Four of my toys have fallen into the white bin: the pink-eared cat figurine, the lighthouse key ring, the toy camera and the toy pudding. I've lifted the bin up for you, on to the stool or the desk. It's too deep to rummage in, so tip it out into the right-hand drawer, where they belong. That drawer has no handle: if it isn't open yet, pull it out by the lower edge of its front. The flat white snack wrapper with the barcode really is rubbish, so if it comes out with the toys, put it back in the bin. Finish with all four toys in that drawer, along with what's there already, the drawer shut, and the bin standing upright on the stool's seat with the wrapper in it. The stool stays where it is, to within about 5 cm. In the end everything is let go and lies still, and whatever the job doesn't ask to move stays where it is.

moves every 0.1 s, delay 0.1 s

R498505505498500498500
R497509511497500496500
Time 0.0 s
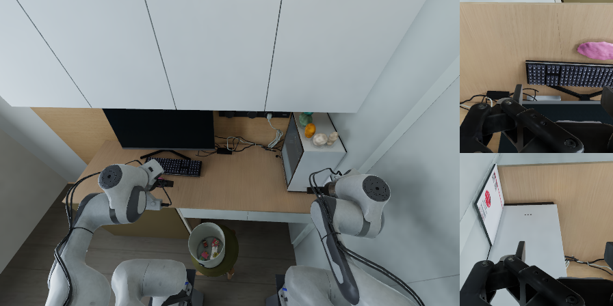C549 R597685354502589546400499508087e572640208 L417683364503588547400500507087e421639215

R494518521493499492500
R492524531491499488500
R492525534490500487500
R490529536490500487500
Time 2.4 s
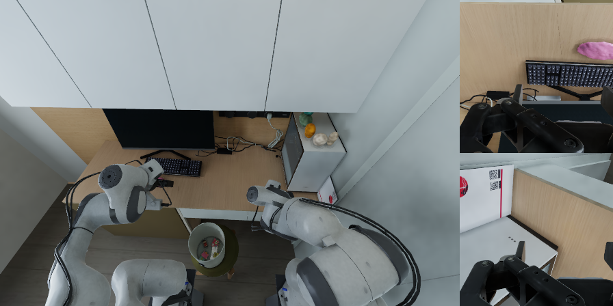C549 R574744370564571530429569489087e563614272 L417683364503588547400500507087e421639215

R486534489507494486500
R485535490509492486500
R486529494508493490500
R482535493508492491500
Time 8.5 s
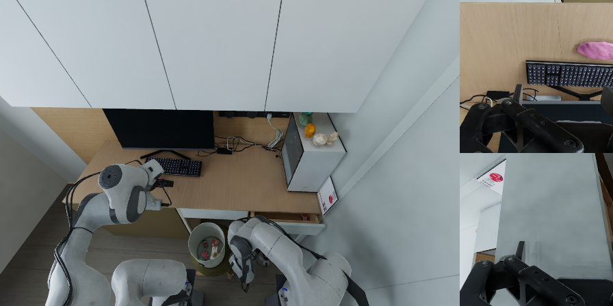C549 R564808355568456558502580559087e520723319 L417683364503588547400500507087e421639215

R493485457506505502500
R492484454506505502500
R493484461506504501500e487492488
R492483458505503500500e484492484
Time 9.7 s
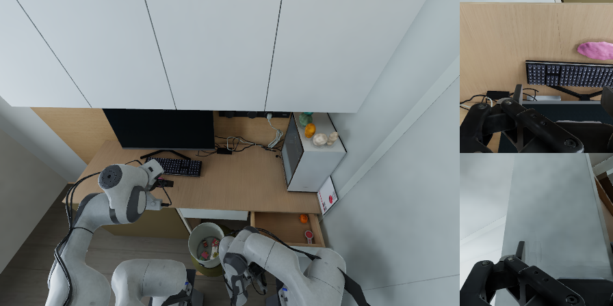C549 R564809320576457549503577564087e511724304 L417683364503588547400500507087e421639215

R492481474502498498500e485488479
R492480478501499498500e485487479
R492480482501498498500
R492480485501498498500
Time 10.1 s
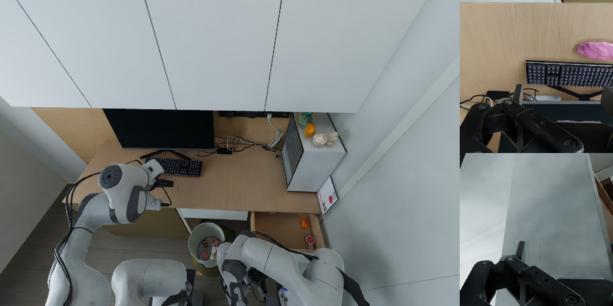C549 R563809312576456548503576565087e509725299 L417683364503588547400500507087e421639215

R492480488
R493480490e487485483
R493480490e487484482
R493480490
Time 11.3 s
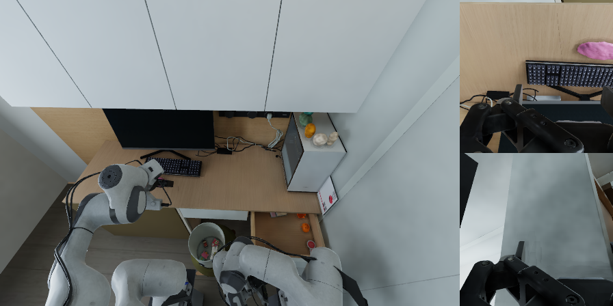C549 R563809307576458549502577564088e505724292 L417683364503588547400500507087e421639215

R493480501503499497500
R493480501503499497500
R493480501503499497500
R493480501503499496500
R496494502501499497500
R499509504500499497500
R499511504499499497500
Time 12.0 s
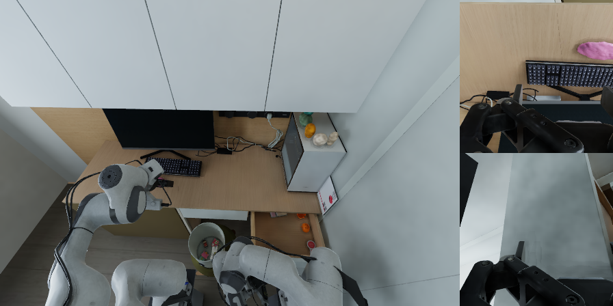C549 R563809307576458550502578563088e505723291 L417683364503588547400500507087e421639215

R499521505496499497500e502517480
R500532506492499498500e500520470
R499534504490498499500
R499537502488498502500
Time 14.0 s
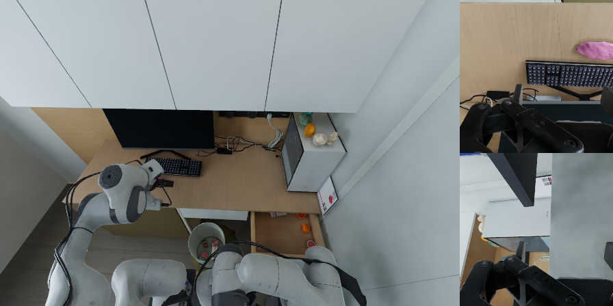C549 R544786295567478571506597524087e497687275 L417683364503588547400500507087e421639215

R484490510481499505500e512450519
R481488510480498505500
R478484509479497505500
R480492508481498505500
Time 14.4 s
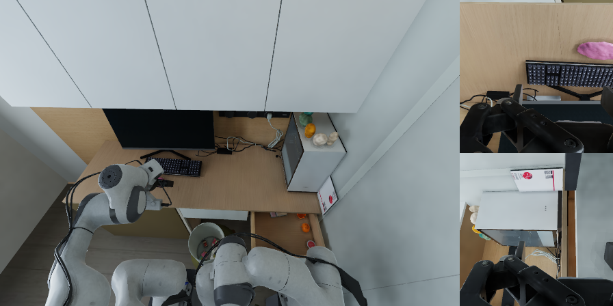C549 R540774297565488575507599511087e501670278 L417683364503588547400500507087e421639215

R484490514482502506500
R488490521482505507500
R490493523483507507500
R496494530485511509500
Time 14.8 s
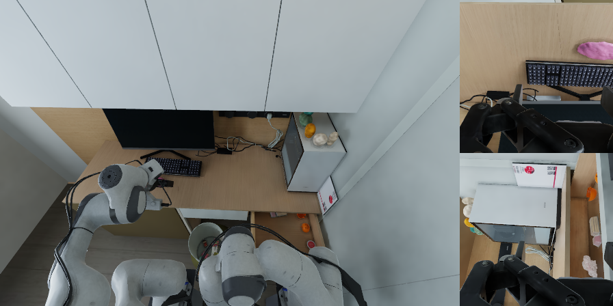C549 R539765299567494574507600502087e506656281 L417683364503588547400500507087e421639215

R501496534487514509500
R504498536489516510500
R506499537489517510500
R506498538490518510500
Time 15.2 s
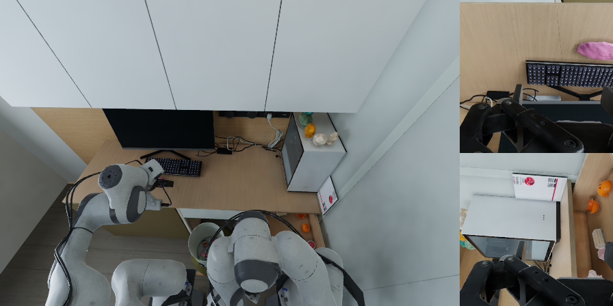C549 R543756309578501563503600494087e518643289 L417683364503588547400500507087e421639215

R505498537490518510500
R505497538490519511500 L503506500499500500494
R505496538490520512500 L506511501497500500494
R502498535491517512500 L507513501497500500500
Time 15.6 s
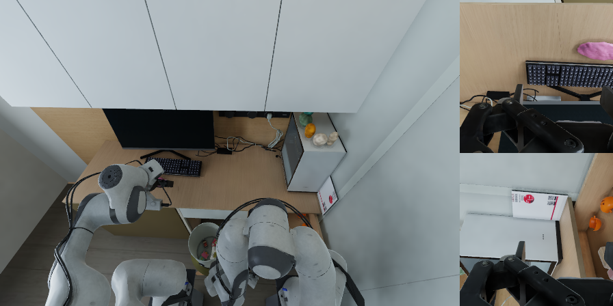C549 R549751318587506549499599490087e528635294 L417684364503589546400500507084e421639215

R501500530491515515500e536475501 L514523503494500500495
R500503525491513517500 L520532505492499500495
R499504521491511519500 L524538506491499500500
R498503521492510520500 L528542508490498500495
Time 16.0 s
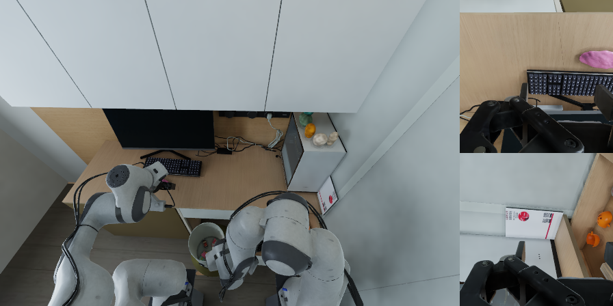C549 R554746324593515532489598485087e539627294 L419690364503591541400499508076e422637217

R498502522492510520500 L529543508490498500495
R498501523492509520500 L529544509489498500500
R495503522494506517500 L522533508492498499500
R495503523495506517500 L522533508492498499495
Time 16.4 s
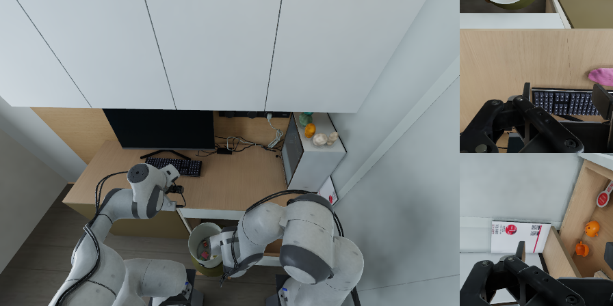C549 R558743326594529520474595481087e549620289 L426703365501595532400499507071e422630224

R495502523495507517500 L523535507491498499495
R496501525494508518500 L527539507490498499500
R494502525495506516500 L523531506492499499500
R495500526495506516500 L523533507492499500494
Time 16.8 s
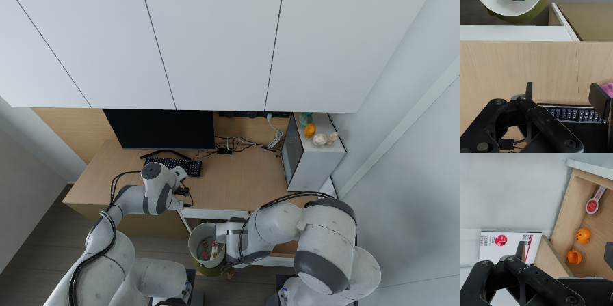C549 R561742327591540509463591480087e557616284 L431713366501597524400499507066e422624233

R495498527496506517500 L524535508492498500494
R497496528495507518500 L527539508490498500500
R495497528497505515500 L523530508492498499500
R496492530497505516500 L524532509491498499500
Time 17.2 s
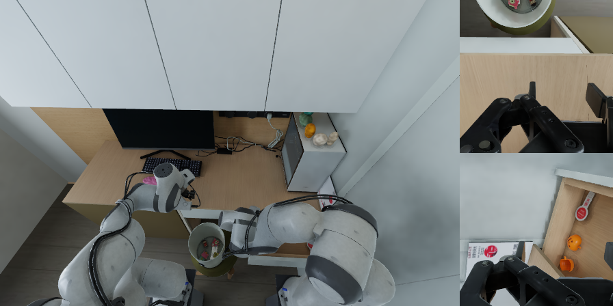C549 R564739329587550498451585479087e564614279 L437724366500599516400499506060e423619244

R497487532497506516500 L525533510491498500500
R498482534496507517500 L528538510490498500500
R496485534498505515500 L524530510492498500500
R496480537499505515500 L526532506493498499500
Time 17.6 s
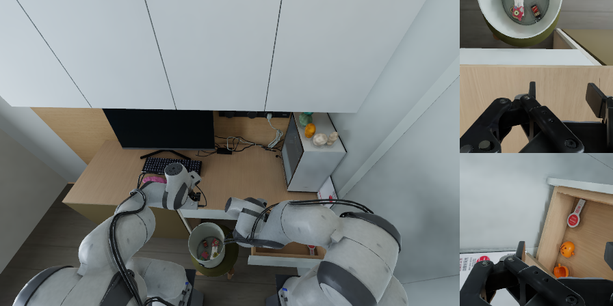C549 R567735330580559487440577479087e570613274 L442733366499600508400499506060e424615256

R497476539498506515500 L527534503494498499500
R499471541497508516500 L530538499494498499500
R502467543497509516500 L531539493495498500500
R505464544497510516500 L531540489497498500500
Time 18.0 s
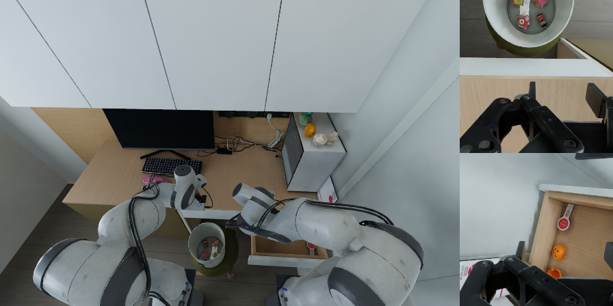C549 R568730333570568478429567481087e575612268 L448744366499600502400499506060e427613268

R507462543497509515500 L531540485
R505470539498506510500 L524530488
R507469539499506510500 L522529485
R508468539498507510500 L522530484
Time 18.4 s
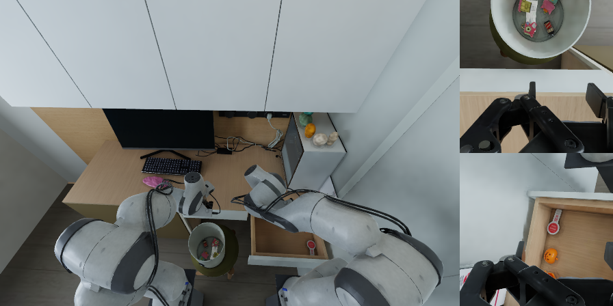C549 R570721337556576467417554486087e579612265 L456755362499600500400499506060e430612279

R511464540498508511500 L525534480
R511469539499507509500 L521528483
R515464538502506510500 L522530482
R519460535503505511500 L523531483
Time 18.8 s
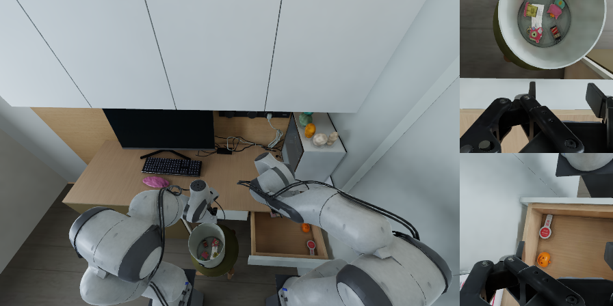C549 R571713340544580460411544490087e581612264 L462764356499600500400499506060e432613285

R523453534505505512500 L526535480
R521460532505504509500 L521529484
R524458531506503510500 L521530483
R525456530507503510500 L522531484
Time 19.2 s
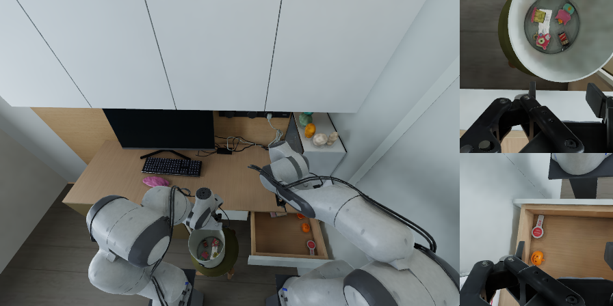C549 R575704342531586459405531494087e584613259 L468772351499600500400499505060e436615294

R529451531507504512500 L524535481
R527457530507504509500 L521530484
R529455530507504509500 L521532483
R530454529507505510500 L522533484
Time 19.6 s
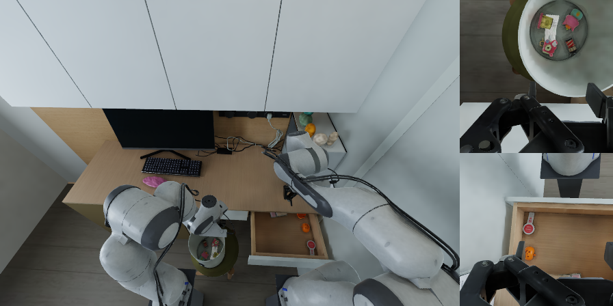C549 R579694343518590461402519497087e587614254 L472780346499600500400499505060e439618302

R532450529507505511500 L525536484
R531457529506505508500 L523530488
R530463528505504505500 L522530489
R526470527504504502500 L520528491
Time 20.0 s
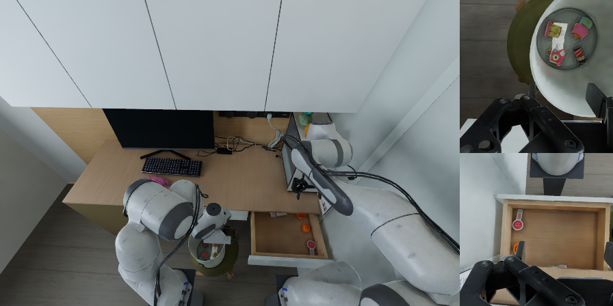C549 R583684344504593464400504500087e590615251 L478788340499600500400499505060e447623309

R524474527504504500500 L518526493
R523477527504504499500 L517524493
R524479526503504499500 L515521495
R523481525503504498500e487494520 L513517497
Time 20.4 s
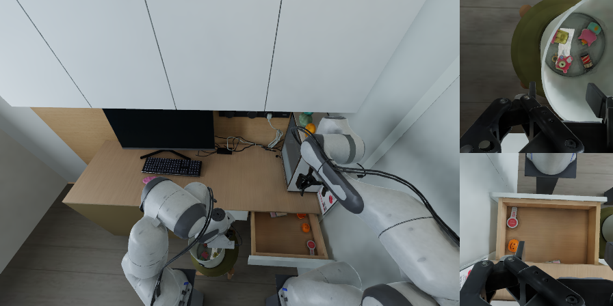C549 R584678345497594466400497501087e590615250 L483796336499600499400499505060e456628313

R523485525503504497500 L511514499
R522488525502504495500 L509511500
R520490525502503494500 L509510500
R519490525502503494500 L509510500
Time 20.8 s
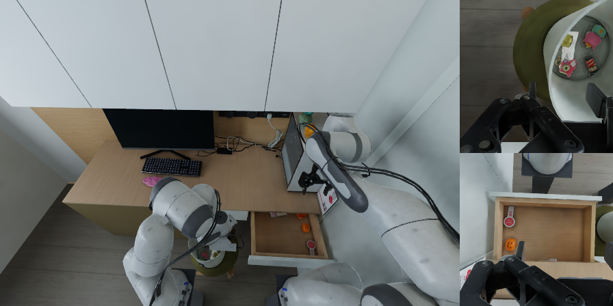C549 R586677345494594467400495502087e590615250 L484799335499600499400499506060e461631314

R518490525502503494500 L509510499
R519490525502503494500 L508508500
R519491525502503494500 L507506501
R519491525502503494500 L506504502
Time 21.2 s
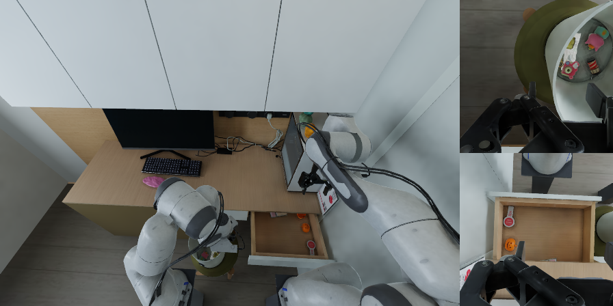C549 R585677345494594467400494502087e590615250 L486801334499600499400499506060e463633315

R519491525502503494500 L505502503
R520491525502503493500 L504502503
R520491525502503493500 L503501502
R518492524501503494500 L502501502
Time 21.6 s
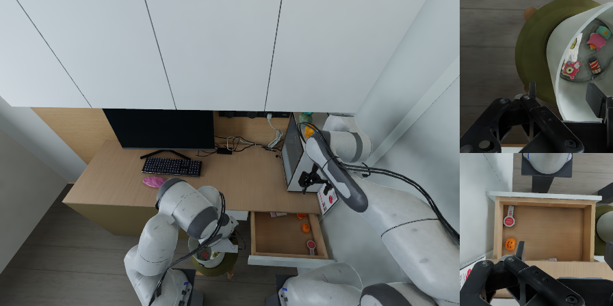C549 R586676346494594467400495502087e590615250 L486801334499600499400499505060e464634315

R517493523501502494500 L502501501
R516494522501502494500 L502501501
R516494521501502494500 L502501501
R516494521501502494500 L502501501
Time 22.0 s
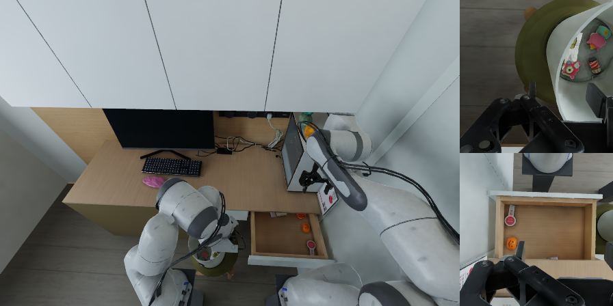C549 R586676346494594467400495503087e589615251 L486801335499600499400499505060e464634315

R516493521501502494500 L502500501
R516493521501502494500 L502500501
R516493521501502494500 L502500501
R516494521501502494500
R516494520501502494500
